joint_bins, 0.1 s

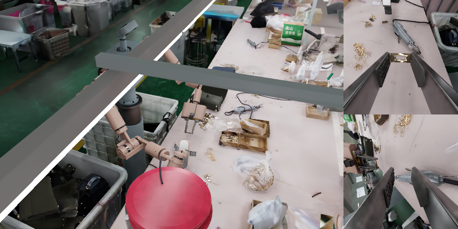R joints -52 77 109 -57 48 117 -19, 499 -245 100, -10 77 -63, 14 -61 -78, 29. L joints -129 -85 157 -87 -58 53 27, 446 -44 97, 3 -76 -65, -100 -4 1, 38. Camera 872 -1534 1286, -28 78 -56, 94 34 0

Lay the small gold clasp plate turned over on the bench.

129 128 124 124 124 127 130 88 125 127 131 128 131 134 122 100
